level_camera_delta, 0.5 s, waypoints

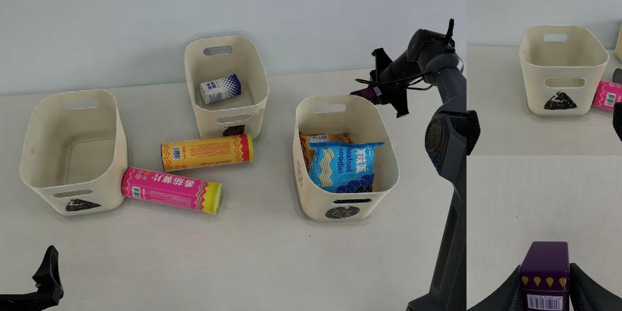R 349 636 627, -6 92 38, 27 38 -88, 34. L -333 537 178, -14 29 95, 98 -7 16, 105. Camera 728, 0 82 57, 100 0 0

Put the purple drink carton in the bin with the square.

R413387508521485498466 L500500500
